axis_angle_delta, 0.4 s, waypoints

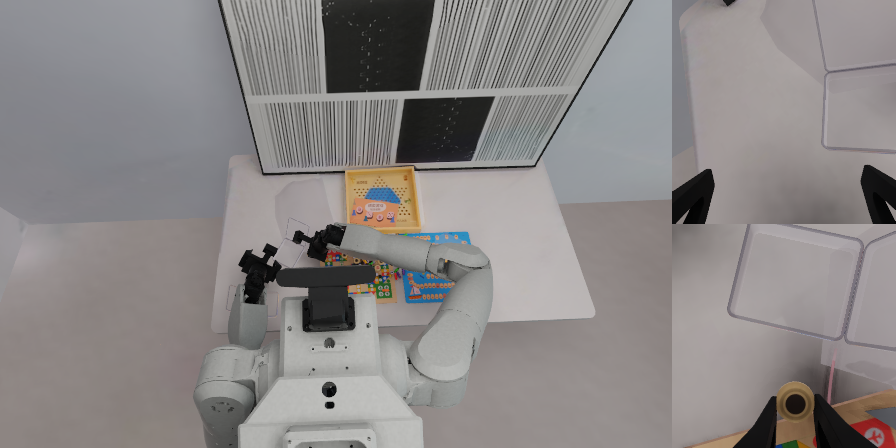R 489 74 73, 10 44 -89, 96 -28 -2, 23. L 451 245 140, 78 -2 -63, -35 -85 -40, 89. Camera -81 -17 1420, 46 -1 -89, -4 -100 -2

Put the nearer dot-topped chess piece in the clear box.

right position: 2.6 11.5 -1.2; rotation: -0.04 -0.10 0.99 11.6; gripper: 1.3
left position: 0.1 0.2 0.1; gripper: 8.9
